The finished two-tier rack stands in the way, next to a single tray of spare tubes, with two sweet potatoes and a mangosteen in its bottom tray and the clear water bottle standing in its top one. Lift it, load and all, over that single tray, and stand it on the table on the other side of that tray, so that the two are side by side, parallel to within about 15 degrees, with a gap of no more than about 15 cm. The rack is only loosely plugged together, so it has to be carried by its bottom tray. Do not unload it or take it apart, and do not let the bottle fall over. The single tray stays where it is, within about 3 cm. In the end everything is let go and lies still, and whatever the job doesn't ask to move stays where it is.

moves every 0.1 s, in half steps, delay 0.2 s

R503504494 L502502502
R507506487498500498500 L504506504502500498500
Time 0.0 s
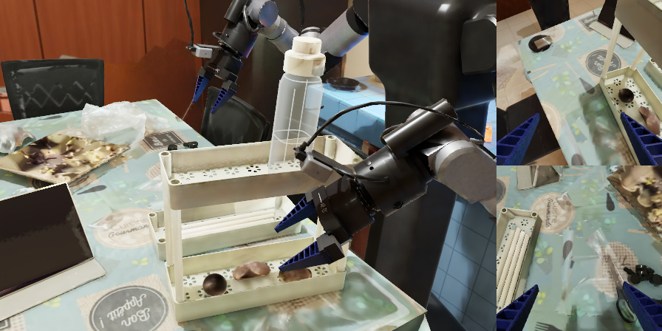C528 R474615545451581468447502585104e553587596 L514617394419558499501503600103e624604413

R520514470498500496491 L509514509505500494492
R527518458496500494491e498498502 L513520515509502491492
R539526438495500490485e498498498 L518524521511502491485
R546530432495500490489 L524530522513500489488
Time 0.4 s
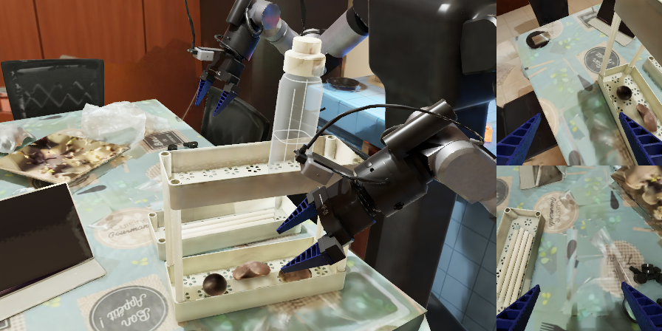C528 R476617541452581466448504585098e553588595 L515619395420561501501500600098e625604413

R551530419493498491482 L528534526515500487483
R553530417493500491487 L530534528515502485488
R553528415493498491482e492514475 L530534528515502485483
R555528417493498489488e490510477 L530534526515502485488
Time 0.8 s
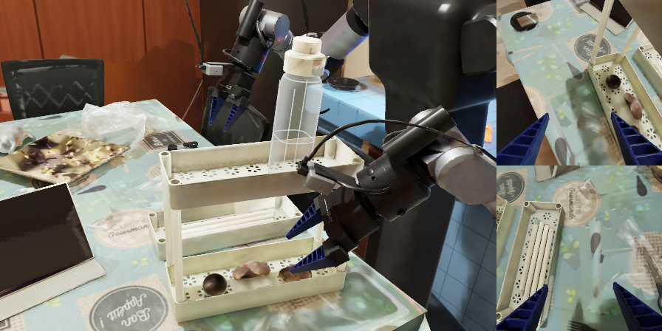C528 R486623526458583463450512585077e553591591 L520625400426567507501491600077e626604413

R553528419493500491482 L530534528517502485483
R555530415493498491487 L530534526515500487488
R555532417493498489482 L528536526515500487482
R551532417493500489487e499518460 L529536530517502485487
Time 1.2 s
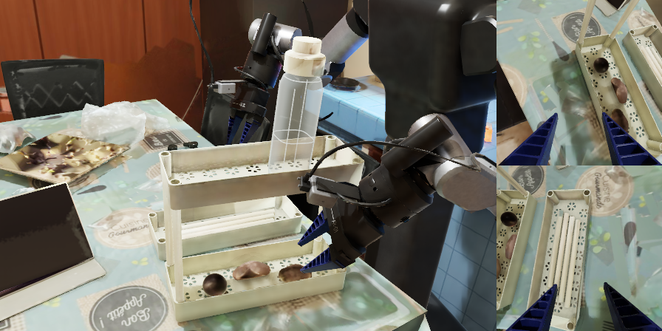C528 R497630509464584459451521585055e552595584 L526631406433573516501479598054e627604413

R549534420493500489483e499516462 L528536528517502485483
R549536418493500491489 L526538528515502485489
R547540418493500489495 L524540528515502485495
R547542416491500489500 L523540530517502485500
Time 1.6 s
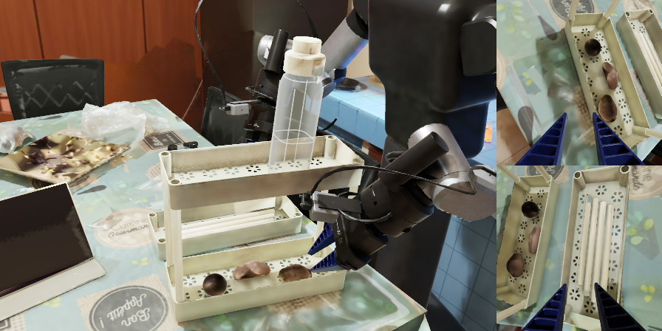C528 R507636492471584454454529584033e552600575 L532638411441577525500469595032e628604414

R540544422493500491500 L518538529517500487500
R540546426493500489500 L514538529515500487500
R527540440495502490500 L510532525513502487500
R520536452497500492500 L506526522511502491500e495496490
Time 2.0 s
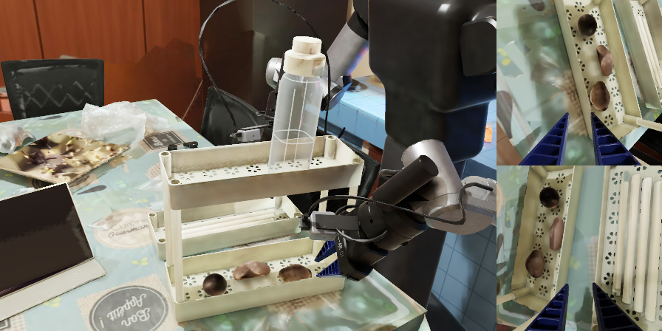C528 R517646473478583449457539581031e555604564 L536647417450579535496457590029e627604415

R511524469e491496489 L503518514507500493500e499494490
R506516481498500498500e486492499 L505514508504500496500
R501508492 L500506504
hold
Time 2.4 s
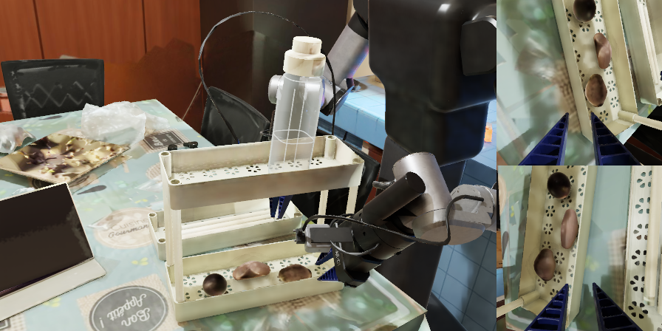C528 R520651466481583447459542581031e556605559 L537651420454580540495453588029e626604414

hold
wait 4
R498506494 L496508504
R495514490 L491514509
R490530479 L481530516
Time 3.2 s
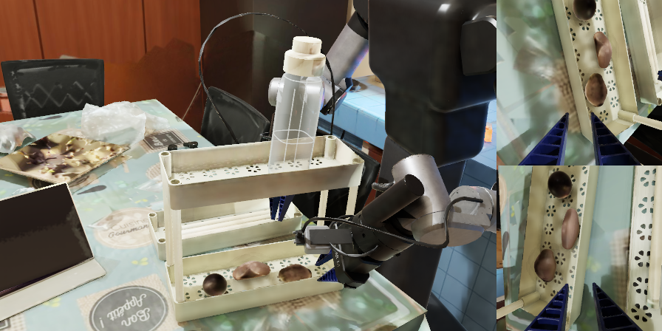C528 R520652465481583447459542581031e555605559 L537652421454579540495452588029e626604414

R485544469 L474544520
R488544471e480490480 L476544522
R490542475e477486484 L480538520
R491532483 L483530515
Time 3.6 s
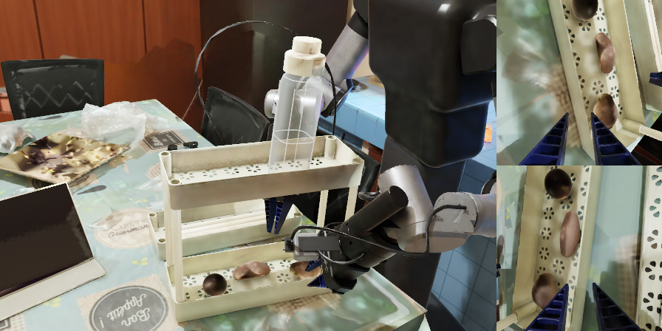C528 R518660459481582446459543580031e554605555 L532659425454579540495452588029e623606417

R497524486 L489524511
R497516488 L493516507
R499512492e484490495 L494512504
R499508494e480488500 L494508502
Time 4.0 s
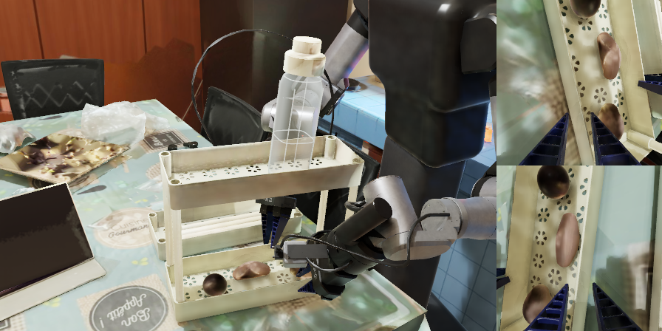C528 R516665456481583447459542581031e552603553 L529664427454579540495452588029e620607419

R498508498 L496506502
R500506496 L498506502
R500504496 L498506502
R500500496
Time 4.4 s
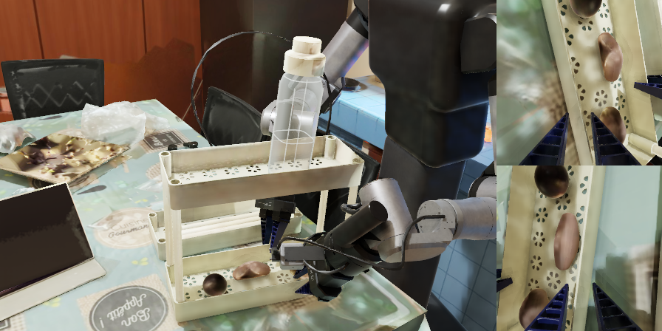C528 R516667455481583447459542581031e549602552 L528666428454579541495452588029e619608420

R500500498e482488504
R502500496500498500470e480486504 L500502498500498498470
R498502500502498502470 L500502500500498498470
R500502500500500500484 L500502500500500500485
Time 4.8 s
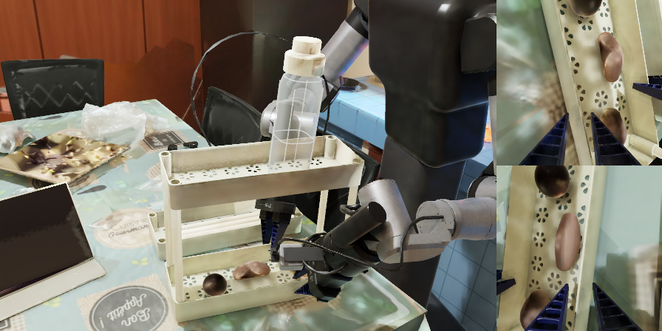C528 R516667455481583447459543581024e548601552 L528666428454579540494452588022e619608420

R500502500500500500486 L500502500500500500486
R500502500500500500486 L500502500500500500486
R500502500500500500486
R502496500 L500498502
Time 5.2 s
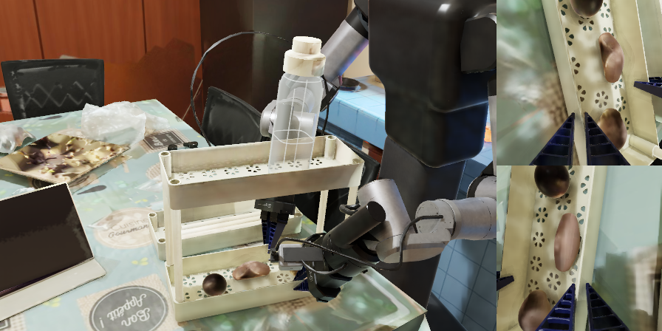C528 R516667455481583447459542581015e548600552 L528666428454579540494452588014e619608420

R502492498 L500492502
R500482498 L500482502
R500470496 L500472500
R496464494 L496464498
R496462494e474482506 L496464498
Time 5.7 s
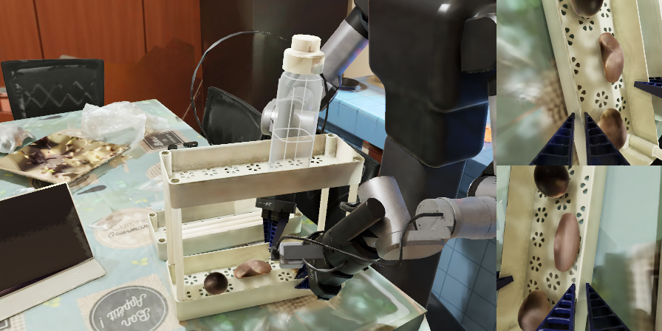C528 R517666455481583448459542581015e547600552 L529665429455580540494452588014e619608420

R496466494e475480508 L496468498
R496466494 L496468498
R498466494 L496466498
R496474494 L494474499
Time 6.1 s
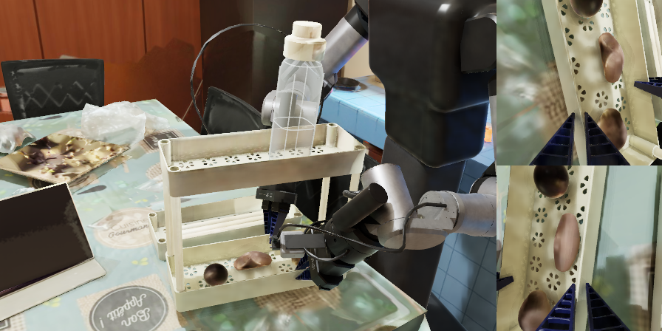C528 R517660455481583448459542581015e544598553 L529659429455580540494452588014e619607418

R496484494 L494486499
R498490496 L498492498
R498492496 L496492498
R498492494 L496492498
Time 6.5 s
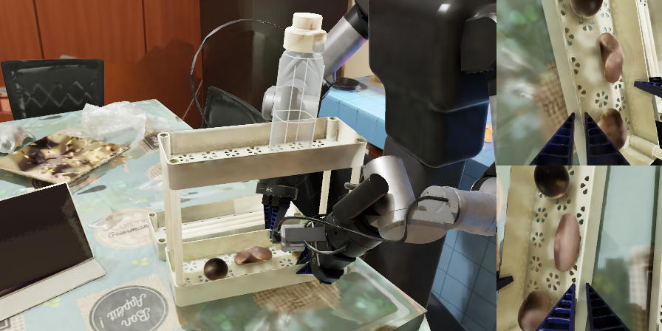C528 R517657455481583448459542581015e543597554 L529656429455580540494452588014e619607418

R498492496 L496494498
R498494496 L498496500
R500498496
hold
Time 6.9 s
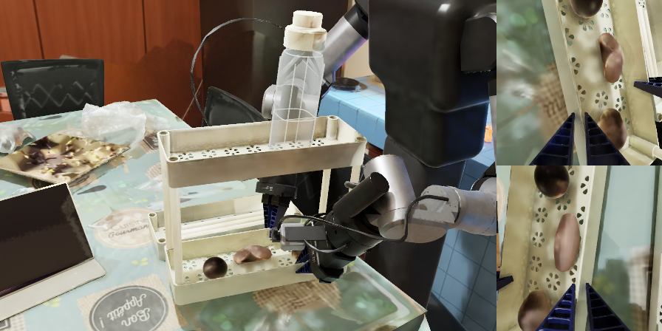C528 R516656455481583448459542581015e543596554 L528655429455580540494452588014e619607417

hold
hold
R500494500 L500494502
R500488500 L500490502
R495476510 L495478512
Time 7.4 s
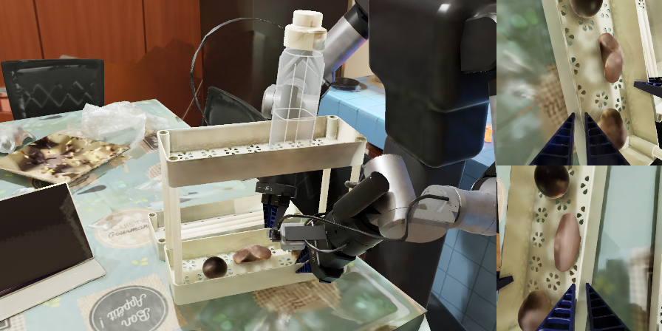C528 R516656455481583447459542581015e542596554 L528655428455580540494452588014e619607417

R492468521 L492470523
R485468539 L485468539
R482470554 L483472556
R476478570 L474480572
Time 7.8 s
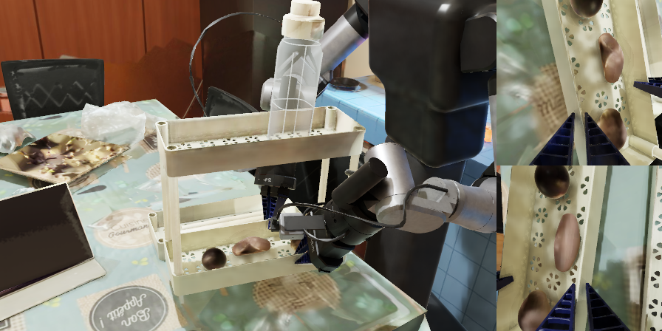C528 R515651458481583447459542581015e541595557 L527650432455580540493452588014e618607418

R469486579500498500490 L469486581
R463492583 L465494585500498500490e469506519
R461496584 L461498588e467504517
R459498584500498500490 L459500588
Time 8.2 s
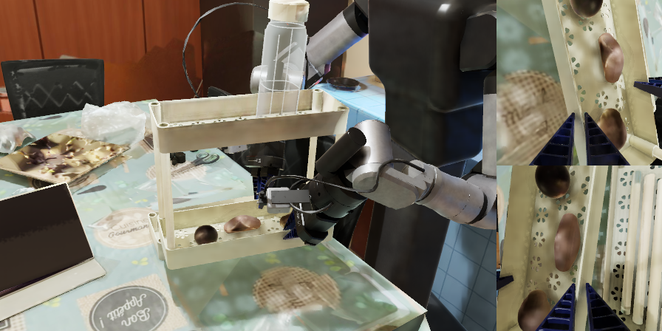C528 R509648473482583447458542580015e540591570 L522647447455580540492452587014e612609423

R457498584 L457500588500500502490
R453500584498498500490 L455500588500498502490
R455500584 L457500588500498500490e451494518
R455500584500498500490 L457500588498498500490e447488509
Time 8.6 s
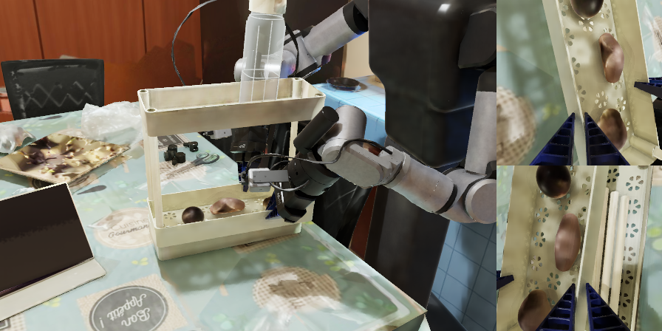C528 R501647491483583447456542579015e541586583 L513646465454580539491452587014e604610428

R455500584e513486533 L455500586498498502490
R455502586e514488529 L457500588
R457502586500500498490 L457500590e444484531
R459500588 L459500590500500502490e440478523
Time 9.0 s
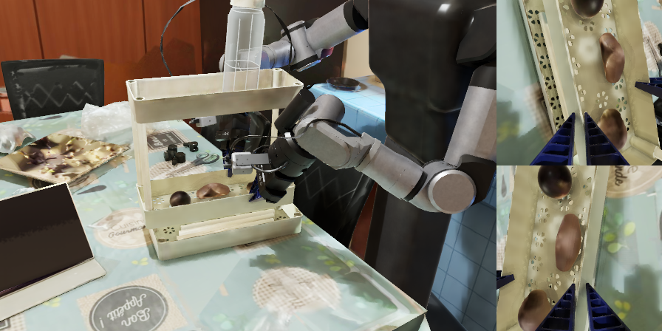C528 R491647508484583446453542578015e543581592 L505647482453580538489452587014e593608434

R461500588 L461498590
R467508587500500498490 L465506589498500500490
R471516587 L469514587
R480526574 L476524574e460476525
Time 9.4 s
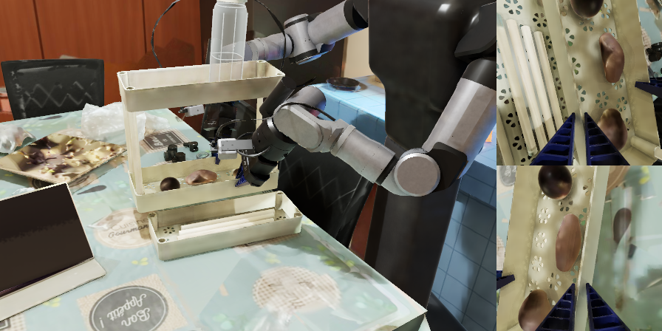C528 R482647526484582446452542577015e545578597 L496647500452580537488452587014e583605442

R485532561 L481530562e463474509
R493520533e501510494 L489518531e476482500
R498522524 L494520525
R497514514e499506494 L493514515e486488495
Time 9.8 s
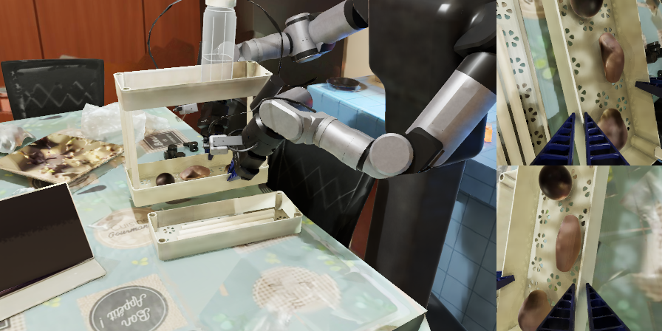C528 R478652539484582446452542577015e545578598 L492652514453580537487452587014e575600448

R498522520 L494520521e482486498
R496526520 L490526521
R500532520 L494530519
R499526512 L495526512
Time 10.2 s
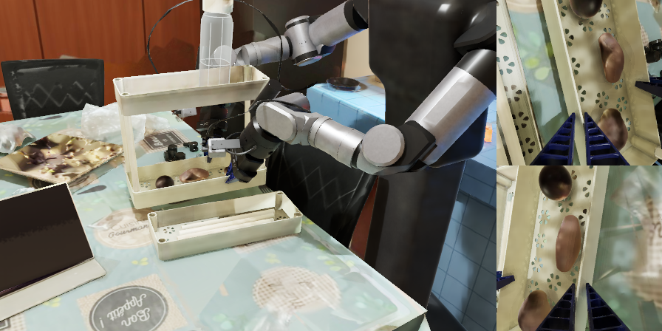C528 R477657543484582446452542577015e545579596 L491656518453580537487452587014e572598448

R499524508 L495524508e481484492
R500520504 L496520504e479482486
R500518500 L496516500
R500514502 L496514502
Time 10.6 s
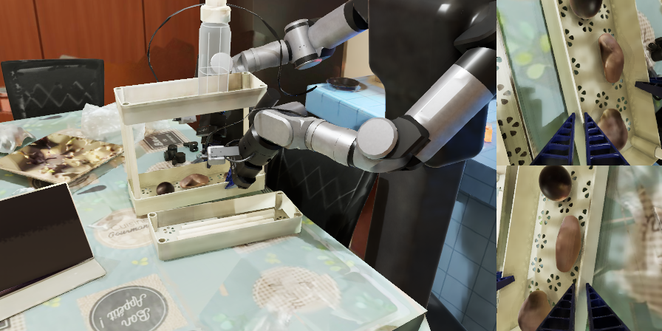C528 R476663545484583446453542577015e545581594 L491662520453580537487452587014e570596449

R502512502 L498512502
R502510502 L498510502e485486491
R504512502 L498512502e483482487
R504510502 L498510500
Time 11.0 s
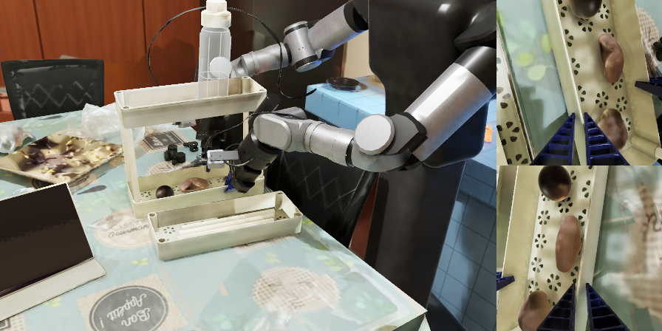C528 R476665545484582446452542577015e545583593 L490664520453580537487452587014e569595449

R504508500 L498508500
R504504500
R504502500 Le494494495
R506502499 Le496494494
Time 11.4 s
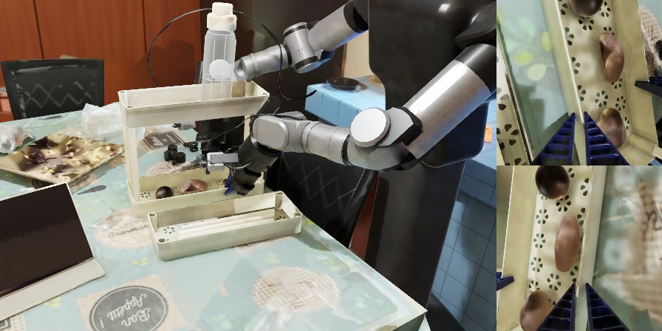C528 R476667545484582446453542578014e544583592 L490666520452580537487452587013e567593448

R506502499
R506500499
R506500499
R506500499
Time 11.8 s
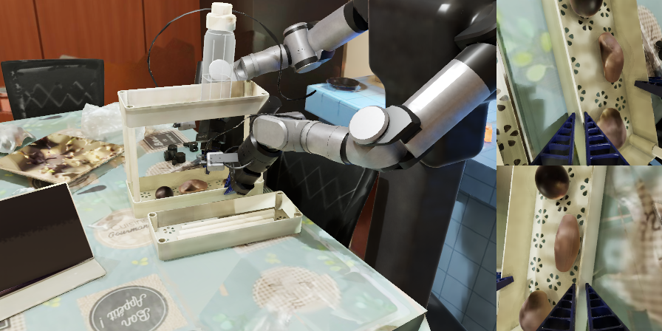C528 R476667546484582446453542578014e544583592 L490666520452580537488452587013e566592448

R506500499
R506500499
R504500498
R504500498
R504500498
R504500498
R504500498500500498514 L502502498500500500514
R504500498500500498512 L502502498500500500509
R500502498500500500508 L502502498500500500506
R496504504 L502502496
R498504504
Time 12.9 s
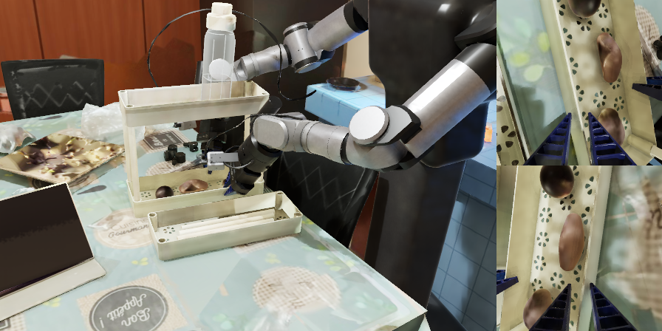C528 R477666545485582445453543577025e544583592 L490666521452579538489452587023e566592448

R498502504
R501494510 L506494496
R501488514 L509486491
R504472522 L517472487
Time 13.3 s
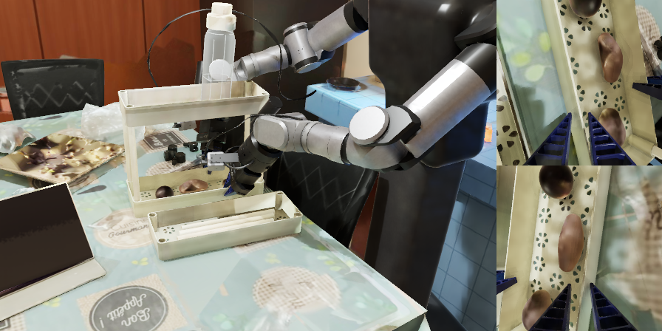C528 R476666545485582445453542577025e545583592 L490665520452579537488452587022e566592447

R508458527 L523460484
R509448539500500500506 L530448479500500500505e497486442
R510442543500500500506 L534440473500500502505e499482436
R504444550500500500524 L535442467500502502525
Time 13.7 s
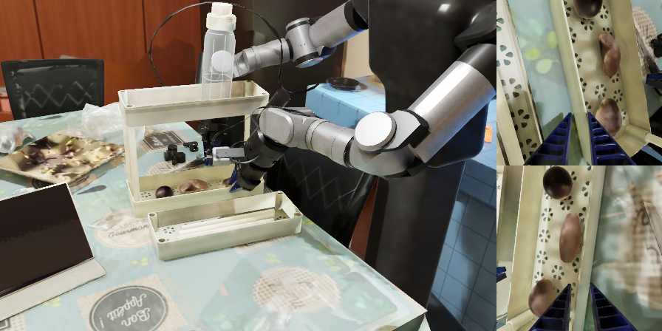C528 R478658551485582446453542577027e547579598 L495658516452580537486452587024e567592438

R502448552500500500521 L539446465502502502523
R500460548500500500521 L531460465500502502521
R498472542500500500511 L524470472500502500511
R498488524502500500506 L513484485502500500505
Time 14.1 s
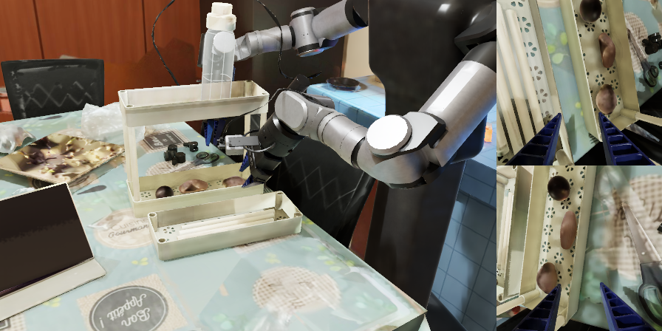C528 R478649560485582445453542577052e549574603 L502649509452580537488453587051e568590427

R499496510 L502492496
hold
hold
hold
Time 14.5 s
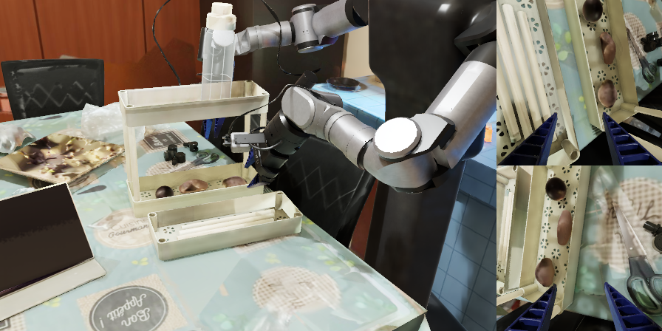C528 R478646564485583446453542577059e549572605 L504646506452579537488452587059e570590423

hold
hold
hold
hold
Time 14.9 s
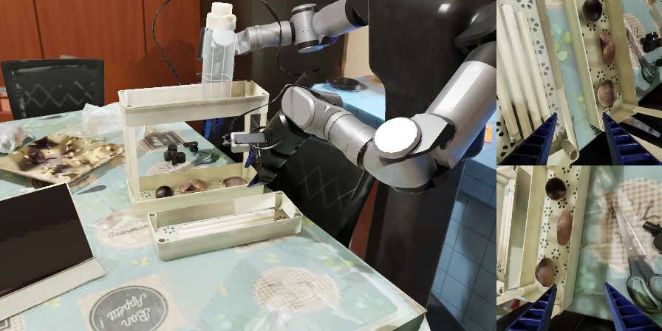C528 R478646564485583446452542577059e549572605 L504646506452579537488452587059e570590423

hold
hold
hold
hold
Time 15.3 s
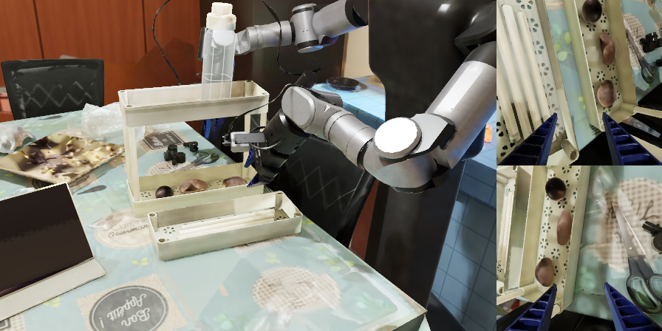C528 R478646564485583446452542577060e549571605 L504646506452579537488452587059e570590423

hold
hold
hold
hold
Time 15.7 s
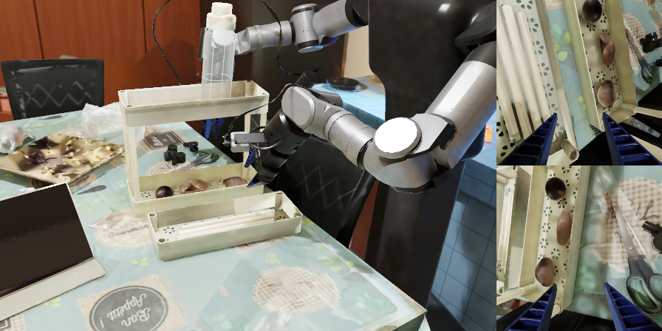C528 R478646564485583446453542577060e549571605 L504646506452579537488452587059e570590423

done
